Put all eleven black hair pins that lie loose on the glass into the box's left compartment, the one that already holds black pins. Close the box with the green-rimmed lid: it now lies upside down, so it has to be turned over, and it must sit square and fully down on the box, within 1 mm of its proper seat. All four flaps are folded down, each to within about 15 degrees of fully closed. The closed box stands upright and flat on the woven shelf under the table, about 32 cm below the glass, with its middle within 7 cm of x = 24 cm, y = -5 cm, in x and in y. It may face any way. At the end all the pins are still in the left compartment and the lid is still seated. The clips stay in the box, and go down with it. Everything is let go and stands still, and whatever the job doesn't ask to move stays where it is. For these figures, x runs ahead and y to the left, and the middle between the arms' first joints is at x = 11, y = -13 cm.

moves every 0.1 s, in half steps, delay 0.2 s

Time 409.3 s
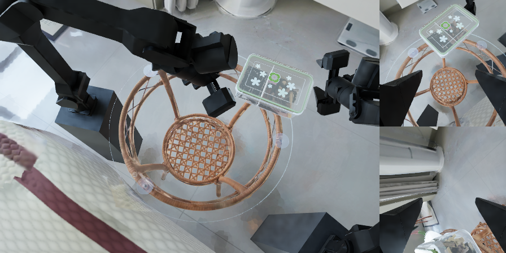C571 R594674361484560578518580442085 L517638332550583524540502408086

R498506480521500509500
R498502477522500508500
R498502475520500507500
R495498472518498507500
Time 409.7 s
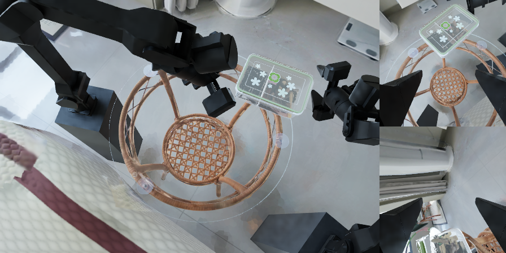C571 R593675358481547586512588455085 L517638332550583524540502408086

R496496471516498506500
R496492471516498506500
R496490471516498506500
R495490472515498504500
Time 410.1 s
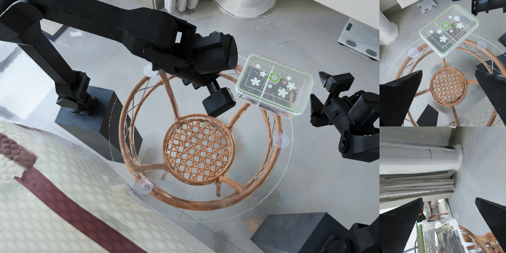C571 R593674352479533592509594468085 L517638332550583524540502408086

R496490473512498505500
R495490475510498503500
R497490479509498502500
R497492482507498501500
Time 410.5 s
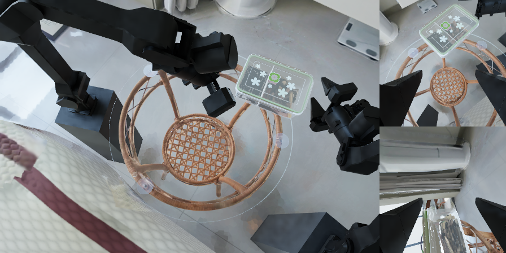C571 R592671347477524594506597477085 L517638332550583524540502408086

R497496487
R496498492502500501500
R498500496
hold
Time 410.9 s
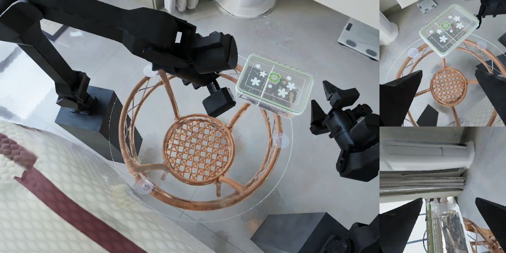C571 R592670345476521595506598480085 L517638332550583524540502408086

hold
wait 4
R486500501502496501500
R475500502503494500500
R471502504503492500500
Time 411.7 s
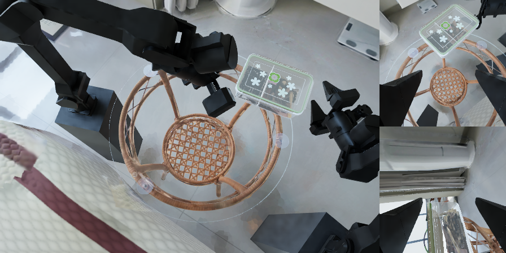C571 R591670345476520595505598480085 L517638332550583524540502408086

R481500505
R479500503502496501500
R475500505502494501500
R469500506502492501500
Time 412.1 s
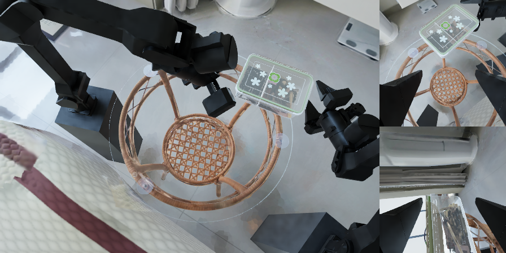C571 R586670345472519594506598482085 L517638332550583524540502408086

R481500505
R479502503500496500500
R476500504503494500500
R472500505503494500500
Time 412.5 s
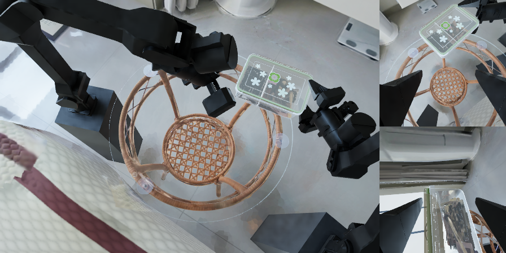C571 R581670346467518593506598483085 L517638332550583524540502408086

R479500503502496501500
R490492502501498498500
R498484499
R501480498505504494494
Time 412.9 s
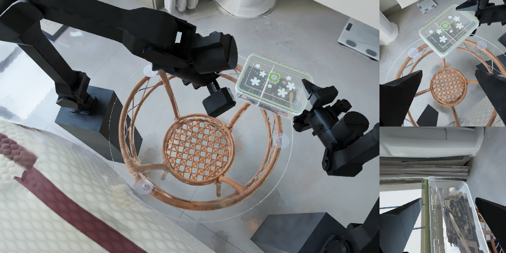C571 R577670346464517592506599484085 L517638332550583524540502408086

R497480497509506492494
R497480497511508491495
R497476497508506491500
R498478499506506492493
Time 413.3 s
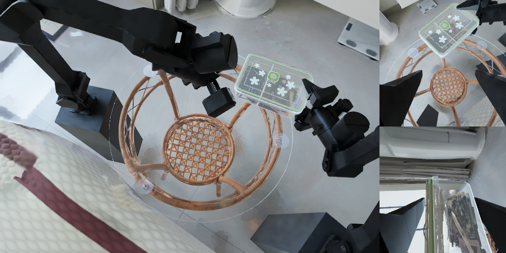C571 R576667346468516593510599487079 L517638332550583524540502408086

R498482499505504494500
R501490498504502495475
R501494498504500498478
R500496500502500501483
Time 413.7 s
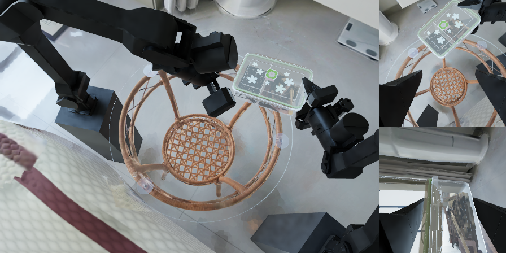C571 R576664346471514595514598490069 L517638332550583524540502408086

R502498501500500500485
R500500500500500500485
R500498500501500498485
R500484500
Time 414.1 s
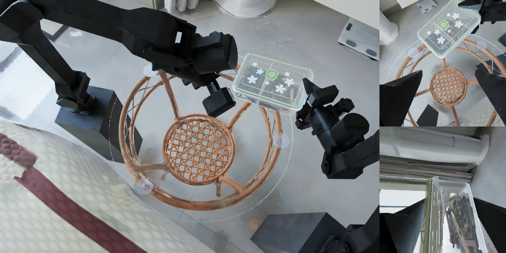C571 R576663346471513595515599491066 L517638332550583524540502408086

R502470501503500500490
R502474501
R500486500
hold
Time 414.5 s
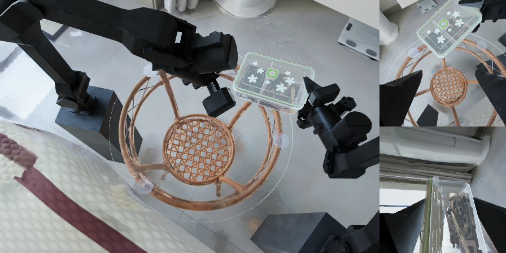C571 R576660346471512595516598492065 L517638332550583524540502408086

hold
hold
hold
hold
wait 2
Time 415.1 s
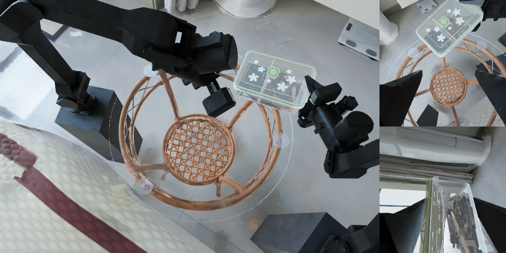C571 R576660346471512595516598492065 L517638332550583524540502408086

hold
R519504508499504504490
R565510525495514512490
R619516542491526521490
R649520541488532527490
R647518529491530526490
R602514515496520517490
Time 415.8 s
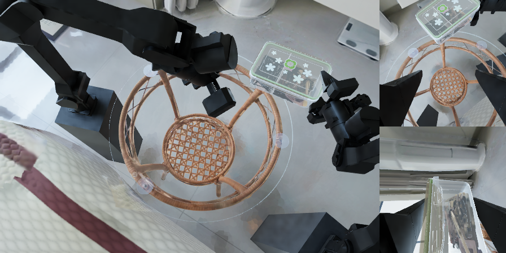C571 R592662351482514597504599487065 L517638332550583524540502408086

R545508506499508507490
R506502502
hold
hold
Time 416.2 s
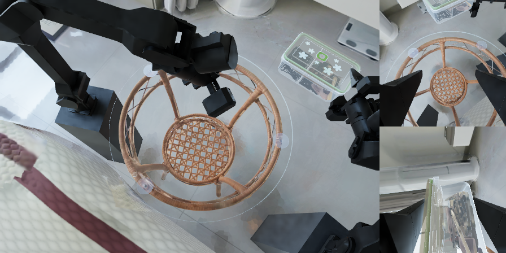C571 R609664354493515599492598484065 L517638332550583524540502408086

hold
hold
hold
R511528493493502499490
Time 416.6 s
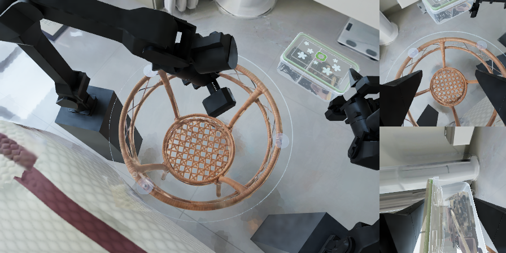C571 R609664355492515599492598484065 L517638332550583524540502408086

R529596475477508499490
R543668445459516499490
R545706415448518500490
R535686405449516502490
R519624427465508502490
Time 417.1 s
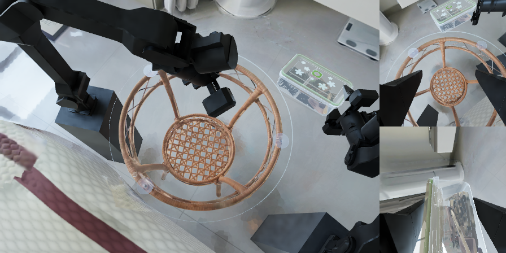C571 R616691345501538592490592462065 L517638332550583524540502408086

R503552466486502501490
R498510493
hold
hold
